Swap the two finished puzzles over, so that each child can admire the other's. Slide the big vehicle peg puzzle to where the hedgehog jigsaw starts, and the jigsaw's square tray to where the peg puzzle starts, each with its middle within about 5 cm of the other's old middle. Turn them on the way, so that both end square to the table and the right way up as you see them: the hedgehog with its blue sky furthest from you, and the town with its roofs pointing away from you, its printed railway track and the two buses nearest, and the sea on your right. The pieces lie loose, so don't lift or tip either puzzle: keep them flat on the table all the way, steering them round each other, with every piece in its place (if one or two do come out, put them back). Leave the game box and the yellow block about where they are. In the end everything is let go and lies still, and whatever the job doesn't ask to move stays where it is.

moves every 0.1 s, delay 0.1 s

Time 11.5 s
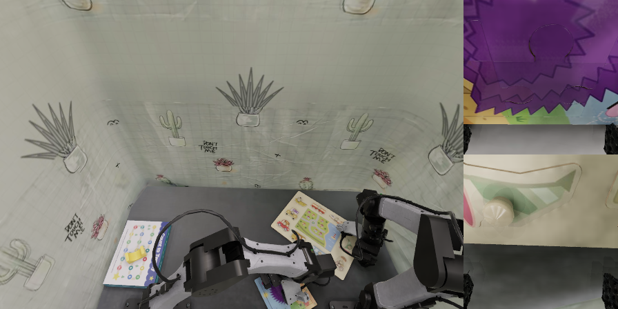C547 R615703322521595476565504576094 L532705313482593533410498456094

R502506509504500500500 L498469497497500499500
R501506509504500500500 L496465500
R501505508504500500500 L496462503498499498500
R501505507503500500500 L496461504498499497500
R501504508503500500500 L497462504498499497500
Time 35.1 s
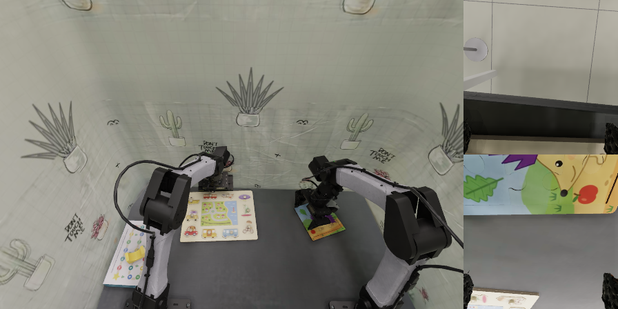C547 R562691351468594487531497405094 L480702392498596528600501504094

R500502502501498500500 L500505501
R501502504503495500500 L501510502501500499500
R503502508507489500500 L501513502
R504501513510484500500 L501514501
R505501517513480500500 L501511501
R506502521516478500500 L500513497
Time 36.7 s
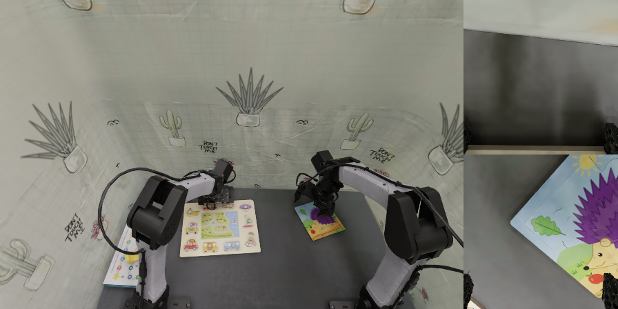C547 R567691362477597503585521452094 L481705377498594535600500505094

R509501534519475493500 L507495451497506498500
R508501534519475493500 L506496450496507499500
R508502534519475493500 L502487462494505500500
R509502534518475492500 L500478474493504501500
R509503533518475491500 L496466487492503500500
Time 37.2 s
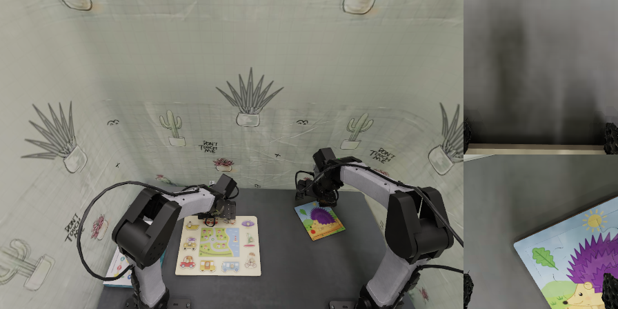C547 R570691368481597513597521485094 L483705362500594533600501498094

R509503532517475491500 L494455493493503499500
R508502533517475490500 L490452494496503498500
R509503533517475490500 L484455491498503498500
R507505530515479491500 L475457486499503499500
R506506527513484493500 L471456484500503500500
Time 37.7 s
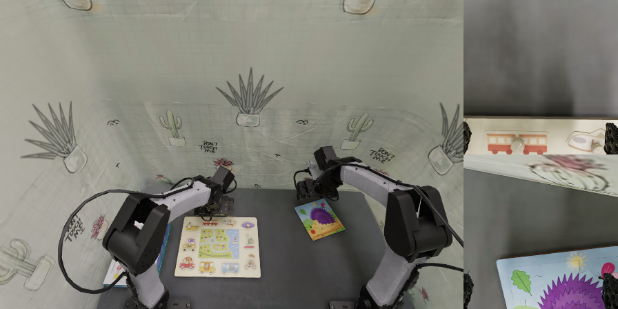C547 R573691374485597521598512515094 L481696361500596528600501497094

R505508524511487494500 L469456482501503500500
R504515521507492496500 L468456480501503500500
R503522518505495497500 L466459478500504500500
R503527516503498498500 L465462476499504501500
R502521514504499499500 L476473479498504501500
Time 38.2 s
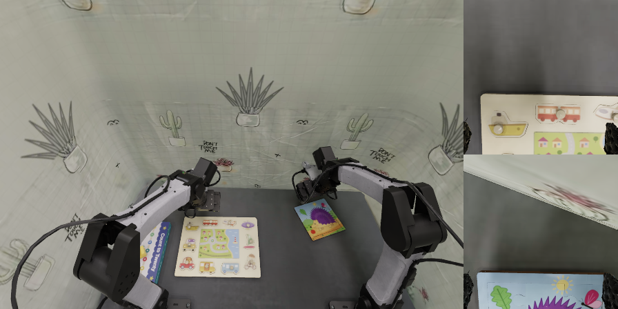C547 R574694378488596524595504531094 L469682358499595532600501498094

R502518513504500500500 L477472479498505500500
R502516511504500500500 L476469479499505500500
R503519510503501500500 L469461480501504500500
R503518508 L479464483502504499500
R503515508503501500500 L480461484503504499500
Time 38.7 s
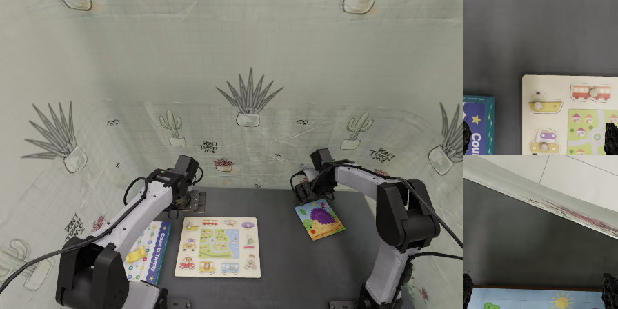C547 R574699380488596524594503533094 L456673353496595531600505499094

R503511508503501500500 L479461483502505499500
R503510508504501500500 L472457482503504499500
R503510507503501500500 L480463484503504499500
R503510507503501500500 L482463482503505499500
R502508507 L482464481502506499500
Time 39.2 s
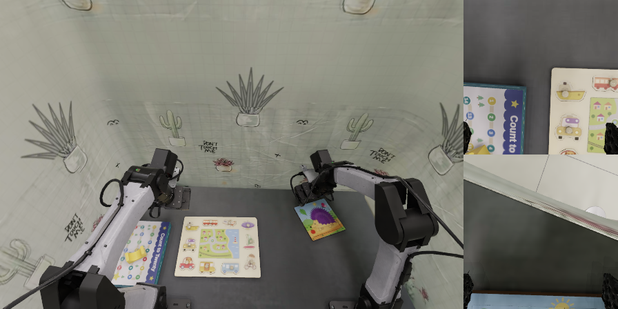C547 R574700380488596524594503533094 L446664350495594533600506500094

R501504506 L479462481503505498500
R500500505 L483465483503505498500
R500499503 L489469483503506498500
L492473484502506498500
L494475485503505499500
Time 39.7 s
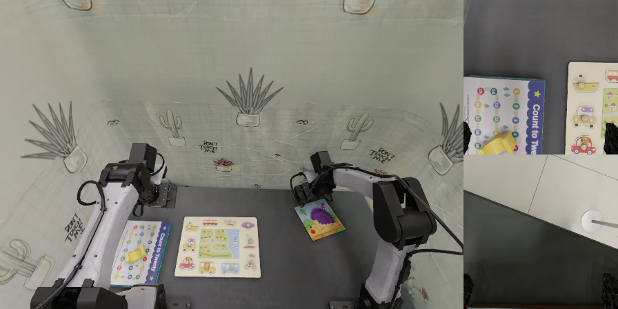C547 R574702382489596527595502532094 L438656347495594533600506499094

L497477487503504499500
R500503499 L501480489504504498500
R500506499 L502482490504504498500
R500507499 L503483491504503498500
R500509500 L504483492504503498500
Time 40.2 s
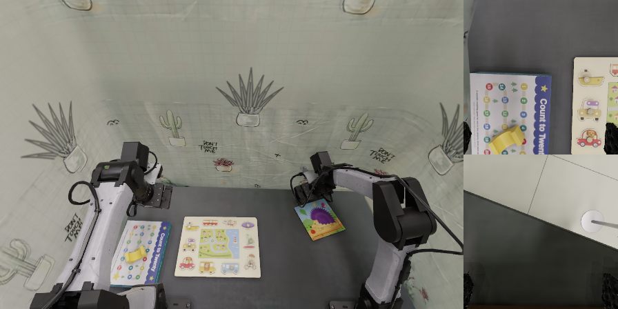C547 R574703382489596527595502532094 L435653345495594533600507497094

R500510500 L504484493504503498500
R500510501 L504483493504503498500
R500507501 L503486494504502498500
R499504501 L502492496
R500504499 L501498498
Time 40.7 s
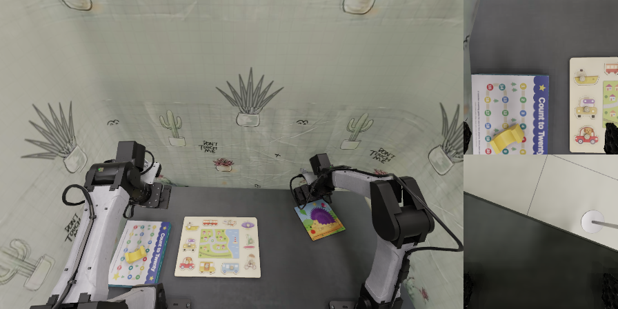C547 R574706382489596527595502532094 L436649343497593536600505495094

R500504498
R500504498
R500504498
R500504498
R500504498 L500501502
R500504498
R500504498
R499503498
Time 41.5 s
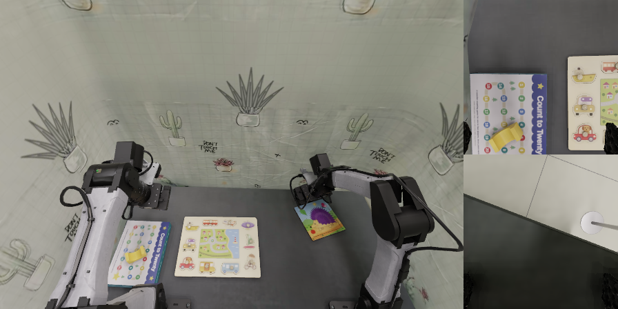C547 R574706382489595528595502532094 L436649343498593536600504495094

R500503498
R500503498
R500503498
R500503498
R500497498503500501500
R500491498506500502500
R502491490505500502500
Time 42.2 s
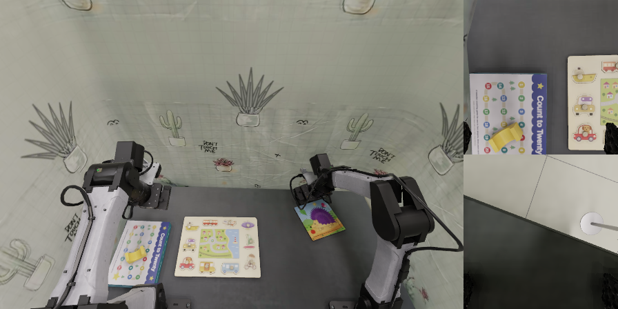C547 R575706382489595529595501532094 L436649343498593536600504495094

R504492483503501502500
R509492479501508501500
R515492475499515501500
R517493470497520500500
R518493467497523500500
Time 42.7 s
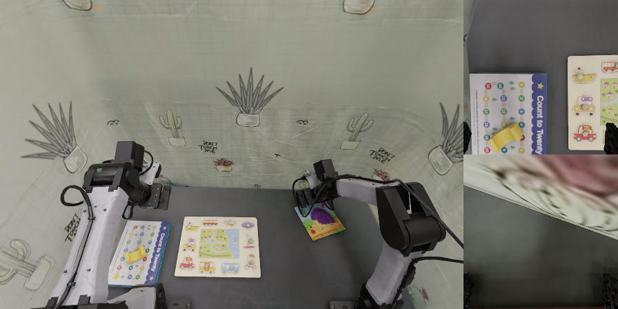C547 R576705380488593536595501530094 L436649343498593536600504495094

R516494464497523500500
R513494462497523501500
R510495459496521501500
R509495458495520501500
R505486465493513500500
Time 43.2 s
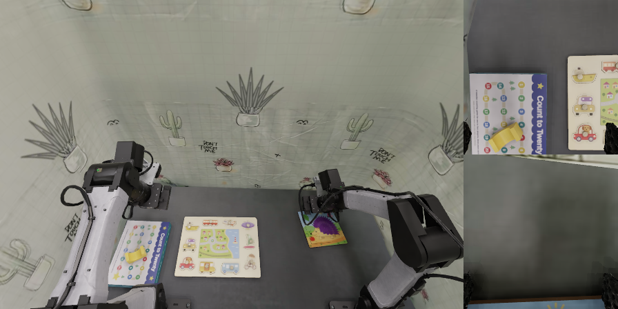C547 R581705370496592538600501507094 L436649343498593536600504495094

R503476472491507499500
R503464480491503499500
R502451489493501500500
R502447492
R500447490502500502500
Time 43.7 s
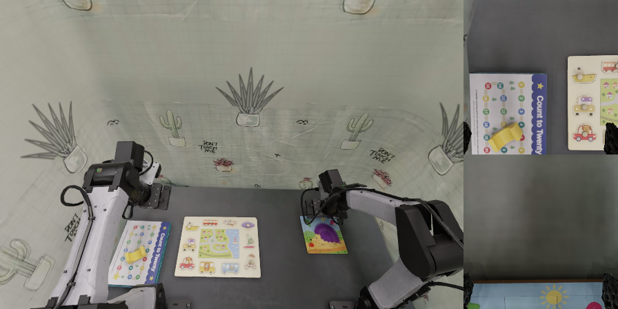C547 R583702362501596527600500499094 L436649343498593536600504495094

R502441478504500503500
R503433470505500504500
R503424465506500505500
R503422462506500505500
R503423461505499505500
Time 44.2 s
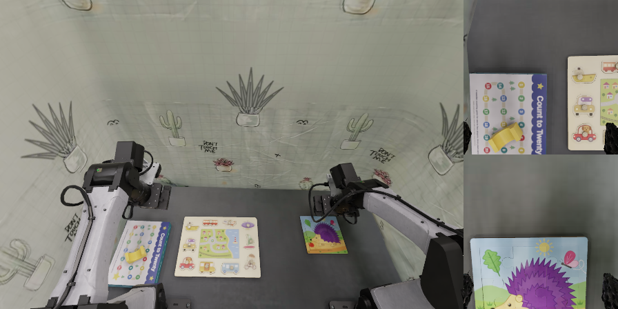C547 R584684354499595530600502498094 L436649343498593536600504495094

R503426459504499504500
R503439462503499504500
R502451466502499503500
R501467473
R500475481
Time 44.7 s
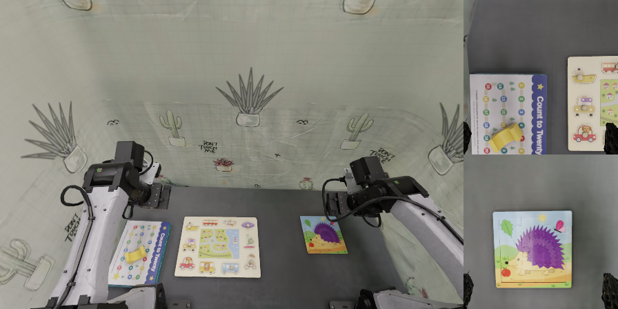C547 R586665345496594534600505498094 L436649343498593536600504495094

R499479487503499502500
R498478491505499503500
R498477493505499503500
R498477493506499503500
R499479494506499502500
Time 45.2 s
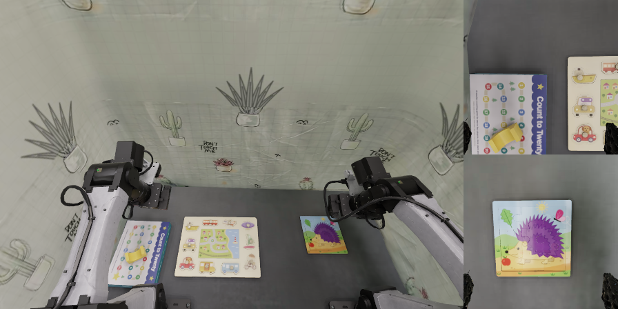C547 R586663342496595531600505498094 L436649343498593536600504495094

R499487495504500501500
R499495498
hold
hold
hold
